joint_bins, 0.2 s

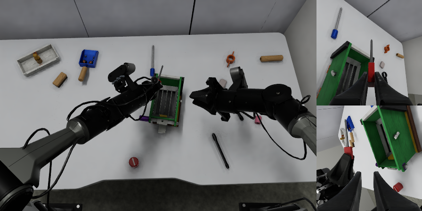R joints 8 86 -49 70 45 -5, 316 -103 201, 37 74 -56, -41 -41 -82, 17. L joints -37 96 -57 27 2 -82, 364 15 182, 64 -53 -56, 4 -70 71, 10. Camera 9 2 853, 40 0 -92, -1 -100 -1

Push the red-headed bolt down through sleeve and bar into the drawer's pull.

128 128 128 128 128 128 44 129 128 119 103 149 128 0
